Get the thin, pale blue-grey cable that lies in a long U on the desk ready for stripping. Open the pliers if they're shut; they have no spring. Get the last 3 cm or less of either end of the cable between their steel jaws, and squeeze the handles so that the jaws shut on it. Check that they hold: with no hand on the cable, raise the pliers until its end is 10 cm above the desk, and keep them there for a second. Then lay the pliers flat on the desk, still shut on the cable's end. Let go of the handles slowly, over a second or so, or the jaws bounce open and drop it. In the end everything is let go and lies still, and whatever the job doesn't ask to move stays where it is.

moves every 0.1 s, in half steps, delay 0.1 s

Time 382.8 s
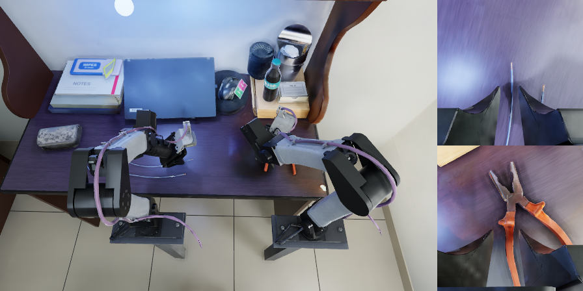C562 R545707361538567564587497451036 L467709348565574518527500404027

R502506498 L496510496496496502500
L496508496
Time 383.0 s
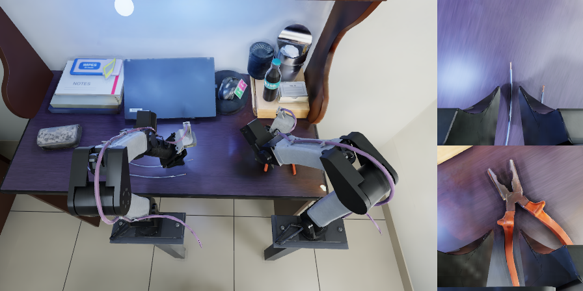C562 R545707361539567564587497451036 L467709348565574518527500404027

L496506496
L496506496
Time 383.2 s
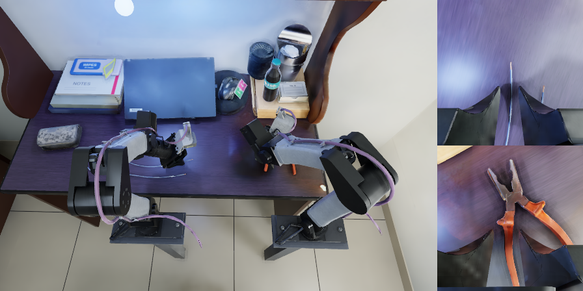C562 R545707361539567564587497451036 L467710347565574518527500404027

L496504498
L496504498
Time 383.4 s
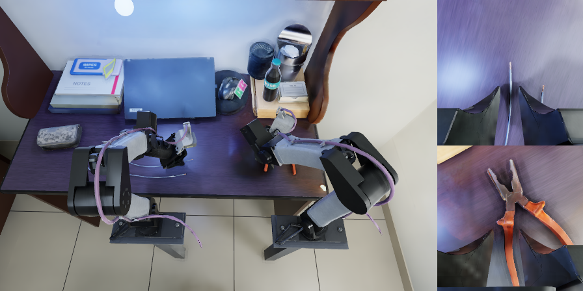C562 R545707361539567564587497451036 L467710347565574518527499404027

L496504500
L496504500
